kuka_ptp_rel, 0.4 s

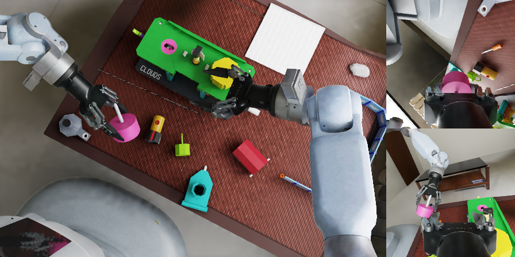R joints 4 44 -54 68 58 -1 -70, 479 -73 208, -16 89 -42, 97 6 -23, 80. L joints -16 -38 90 -91 96 -11 -48, 327 40 134, -22 -86 -46, 75 15 -64, 66. Camera 266 -169 1118, 13 7 -99, 45 -89 0

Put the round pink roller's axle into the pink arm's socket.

R: PTP_REL {A1 -21.40, A2 -3.09, A3 5.99, A4 6.02, A5 17.44, A6 22.43, A7 5.35}
R: GRIP(81.0)
L: PTP_REL {A1 10.26, A2 -1.34, A3 -4.14, A4 6.66, A5 -22.32, A6 -0.80, A7 -9.38}
L: GRIP(24.7)
